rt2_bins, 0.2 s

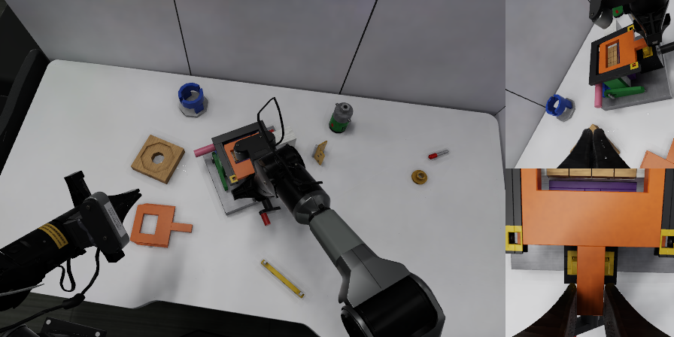R 376 -23 109, 20 13 -97, 53 -85 -1, 18. L 264 180 276, 74 -39 -55, -67 -47 -57, 0. Camera 101 -46 870, 38 6 -92, 16 -99 0

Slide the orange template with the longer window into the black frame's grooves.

0 131 130 128 128 128 128 255 128 128 128 128 128 128 255
